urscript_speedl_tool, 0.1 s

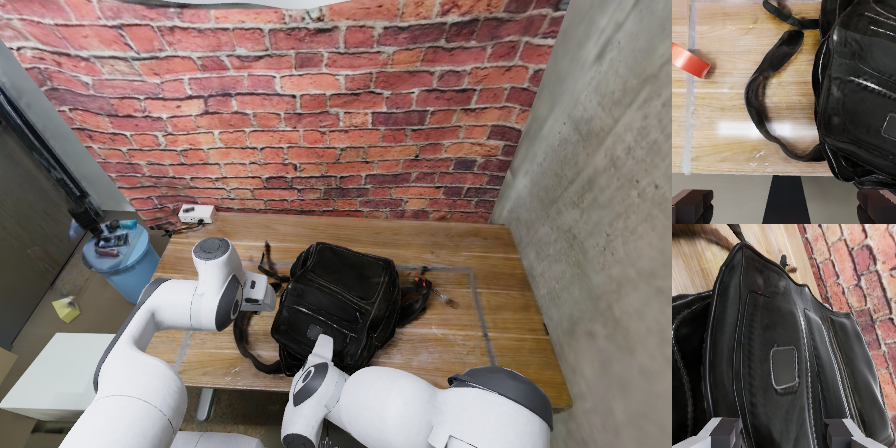R -44 961 319, 7 57 82, 35 -78 51, 43. L -241 819 387, -2 100 1, 100 2 -4, 78. Camera 1146, 1 77 64, 100 -1 0

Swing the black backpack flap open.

speedl(in_tool([0.000, -0.046, 0.001, -0.02, 0.21, -0.10]), a=5) # right
rq_move(108) # right
speedl(in_tool([0.000, 0.000, 0.000, 0.00, 0.00, 0.00]), a=5) # left
rq_move(0) # left
